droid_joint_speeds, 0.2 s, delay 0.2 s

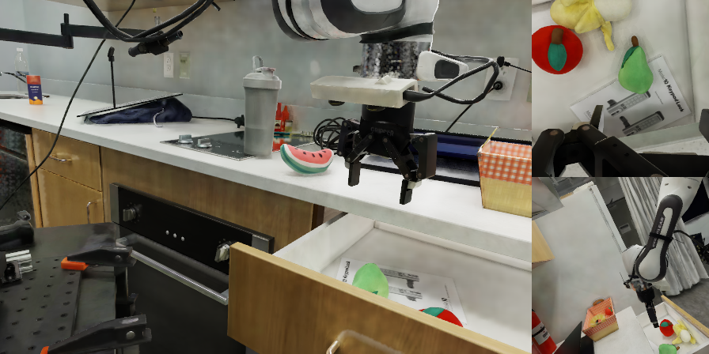R joints -25 19 20 -124 -7 145 -18, 576 -45 38, 6 4 -100, -30 95 2, 88. Camera 211 -474 203, 37 89 -26, 93 -37 6

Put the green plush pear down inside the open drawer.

done
